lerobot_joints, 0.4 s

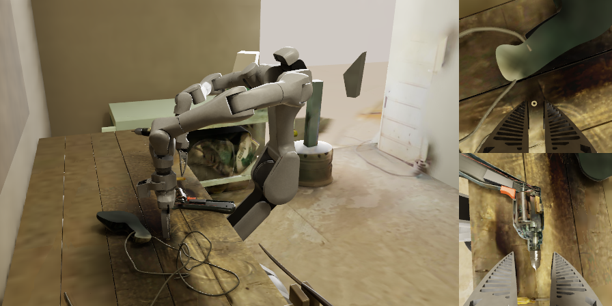R joints -32 -70 -64 -139 7 -64 58, 194 -164 95, 21 21 -96, 98 -4 21, 71. L joints -11 37 120 -68 -134 64 27, 283 244 32, 0 -1 -100, -25 -97 1, 29. Base. Camera 420 1593 829, -25 -90 -34, -96 27 0
{"right_j1.pos": -32.0, "right_j2.pos": -69.6, "right_j3.pos": -64.0, "right_j4.pos": -139.1, "right_j5.pos": 7.2, "right_j6.pos": -64.5, "right_j7.pos": 58.3, "right_grip.pos": 59, "left_j1.pos": -10.7, "left_j2.pos": 37.0, "left_j3.pos": 120.0, "left_j4.pos": -67.9, "left_j5.pos": -134.3, "left_j6.pos": 63.8, "left_j7.pos": 26.5, "left_grip.pos": 24, "forward.pos": 0.0, "left.pos": 0.0, "turn_left.pos": 0.0}

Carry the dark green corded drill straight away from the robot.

{"right_j1.pos": -32.0, "right_j2.pos": -69.6, "right_j3.pos": -64.0, "right_j4.pos": -139.1, "right_j5.pos": 7.2, "right_j6.pos": -64.5, "right_j7.pos": 58.3, "right_grip.pos": 60, "left_j1.pos": -19.7, "left_j2.pos": 43.9, "left_j3.pos": 122.2, "left_j4.pos": -84.4, "left_j5.pos": -147.2, "left_j6.pos": 59.8, "left_j7.pos": 40.6, "left_grip.pos": 34, "forward.pos": 0.0, "left.pos": 0.0, "turn_left.pos": 0.0}
